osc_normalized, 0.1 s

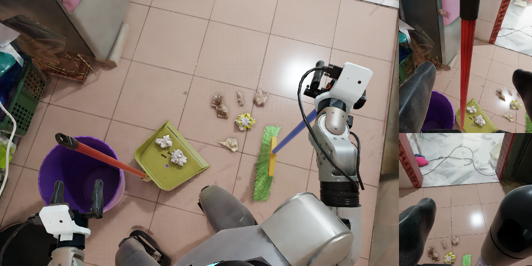R 121 -460 825, 42 -83 -37, -89 -46 0, 69. L 309 89 761, 77 -57 -28, -58 -81 8, 69. Camera 87 -48 1473, 19 -17 -97, -66 -75 0

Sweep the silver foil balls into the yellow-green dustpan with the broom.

[0.000, 0.000, 0.000, 0.000, 0.000, 0.000, -0.99, 0.000, 0.000, 0.000, 0.000, 0.000, 0.000, -1.00]
